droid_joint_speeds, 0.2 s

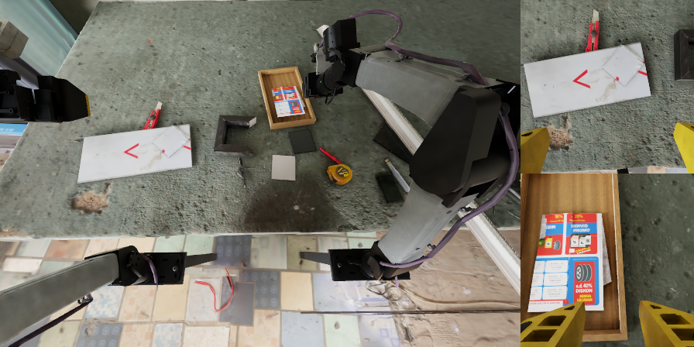R joints 14 119 97 -32 5 4, 528 -195 120, 60 6 -80, 13 -99 2, 40. L joints 12 76 99 -82 6 10, 276 350 316, 52 0 -86, 0 -100 0, 94. Camera 44 -3 561, 39 -1 -92, -2 -100 1

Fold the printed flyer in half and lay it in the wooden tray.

[0.00, -0.01, -0.02, 0.01, 0.00, -0.03, 0.58, 0.00, 0.00, 0.00, 0.00, 0.00, 0.00, 0.00]
